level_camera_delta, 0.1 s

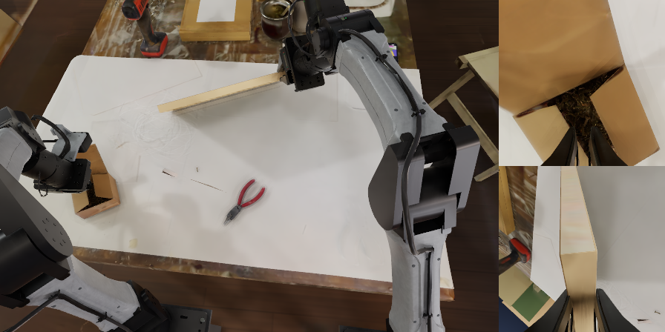R 39 542 509, -43 79 43, 22 56 -80, 17. L -418 650 308, 0 98 18, 100 1 -5, 11. Camera 721, -6 88 46, 100 7 0

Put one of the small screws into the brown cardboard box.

R500500500500500500496 L502505498498500498499
